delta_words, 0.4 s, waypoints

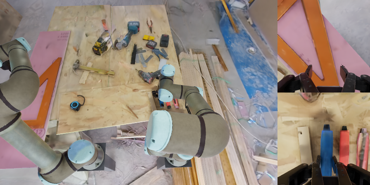R 157 979 509, 0 100 -1, 99 0 13, 29. L -799 867 614, 0 100 0, -77 0 64, 67. Camera 1036, 0 87 49, 100 0 0

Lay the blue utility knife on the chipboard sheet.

R down 40 tipaway 0 close 29 L close 1
